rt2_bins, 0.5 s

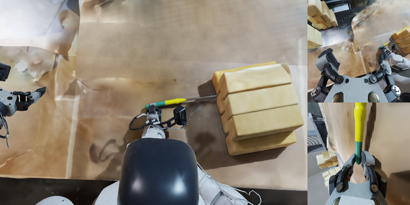R 422 10 27, 78 2 -63, -61 -20 -77, 17. L 355 354 507, 80 -20 -57, -25 -97 -1, 120. Camera 68 -7 1458, 25 1 -97, 5 -100 0

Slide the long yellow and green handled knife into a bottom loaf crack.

0 129 121 128 128 128 130 255 128 128 128 128 128 128 0
